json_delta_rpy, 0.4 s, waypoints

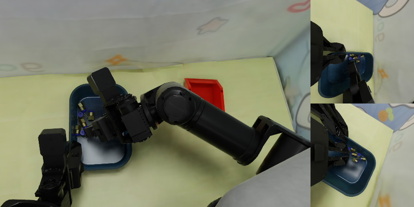R 344 156 38, 18 38 -91, 47 -84 -26, 9. L 303 211 54, 61 -7 -79, -6 -100 5, 3. Camera 153 127 853, 29 -19 -94, -13 -98 15

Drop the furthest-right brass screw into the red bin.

{"right": {"position": {"x": 1.7, "y": -4.6, "z": -7.3}, "rotation": {"roll": -0.6, "pitch": 0.0, "yaw": 0.5}, "grip": 0.08}, "left": {"position": {"x": 0.3, "y": 1.3, "z": -2.0}, "rotation": {"roll": 0.2, "pitch": -0.1, "yaw": 0.2}, "grip": 0.00}}
